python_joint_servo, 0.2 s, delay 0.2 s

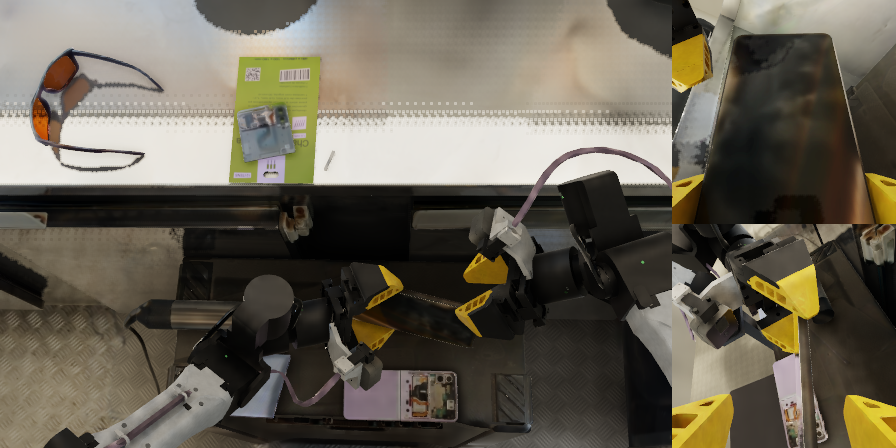R joints 18 83 75 -61 -55 -32, 243 -86 247, -7 84 -53, 85 -23 -47, 57. L joints -36 78 30 30 37 76, 243 10 172, 26 -93 -25, -46 11 -88, 74. Camera 32 11 1111, 33 7 -94, 2 -100 -7
right.servo_j([0.322, 1.457, 1.309, -1.066, -0.958, -0.552])
right.gripper.move(0.057)
left.servo_j([-0.630, 1.366, 0.532, 0.518, 0.652, 1.330])
left.gripper.move(0.074)

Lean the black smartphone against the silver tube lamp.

right.servo_j([0.318, 1.468, 1.309, -1.069, -0.978, -0.572])
right.gripper.move(0.056)
left.servo_j([-0.636, 1.363, 0.513, 0.518, 0.617, 1.336])
left.gripper.move(0.063)
